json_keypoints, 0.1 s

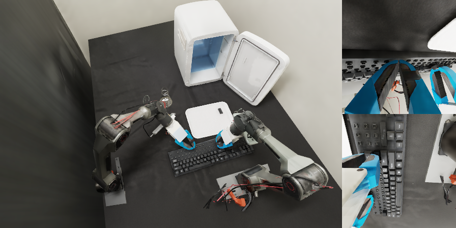R 185 -221 42, 3 2 -100, -97 -26 -3, 13. L 173 -76 31, -40 -56 -73, 64 -74 22, 0. Camera -135 26 955, 48 0 -88, -2 -100 -2
{"right": {"points": [182.3, -222.6, 161.7, 201.5, -216.2, 42.3, 169.2, -224.8, 41.3]}, "left": {"points": [220.2, -9.3, 118.6, 179.1, -83.5, 33.1, 166.3, -68.7, 28.8]}}

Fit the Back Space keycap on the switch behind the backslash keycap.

{"right": {"points": [182.3, -222.6, 161.7, 208.7, -214.3, 42.5, 161.9, -226.8, 41.1]}, "left": {"points": [219.0, -9.0, 99.7, 177.6, -79.5, 11.3, 164.9, -64.6, 7.6]}}
